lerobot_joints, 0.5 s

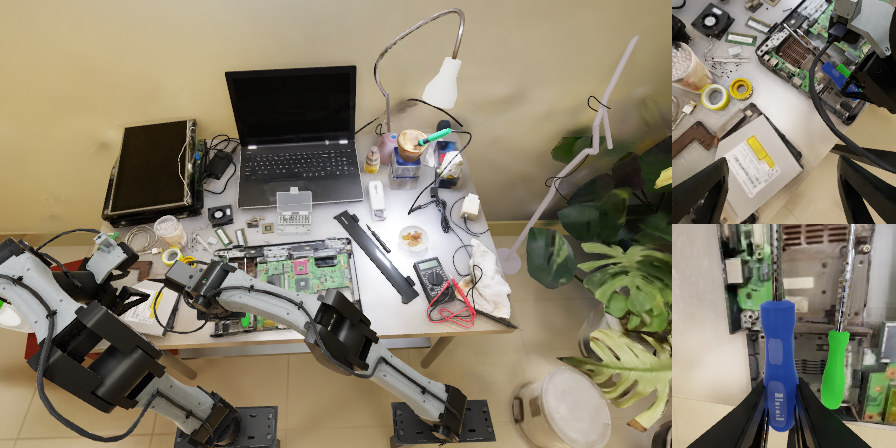R joints 65 144 133 -65 7 60, 244 253 55, 20 16 -97, 9 -99 -14, 20. L joints 54 101 92 -88 34 100, 251 414 194, 40 -41 -82, -70 -71 2, 77. Camera -84 4 904, 56 -2 -83, -3 -100 0
{"right_j1.pos": 65.3, "right_j2.pos": 144.1, "right_j3.pos": 132.7, "right_j4.pos": -65.4, "right_j5.pos": 6.8, "right_j6.pos": 60.3, "right_grip.pos": 21, "left_j1.pos": 53.8, "left_j2.pos": 100.8, "left_j3.pos": 92.0, "left_j4.pos": -87.9, "left_j5.pos": 34.2, "left_j6.pos": 100.0, "left_grip.pos": 79}

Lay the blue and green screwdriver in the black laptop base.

{"right_j1.pos": 66.1, "right_j2.pos": 146.4, "right_j3.pos": 131.7, "right_j4.pos": -64.3, "right_j5.pos": 7.3, "right_j6.pos": 61.2, "right_grip.pos": 0, "left_j1.pos": 53.8, "left_j2.pos": 100.8, "left_j3.pos": 92.0, "left_j4.pos": -87.9, "left_j5.pos": 34.2, "left_j6.pos": 100.0, "left_grip.pos": 79}
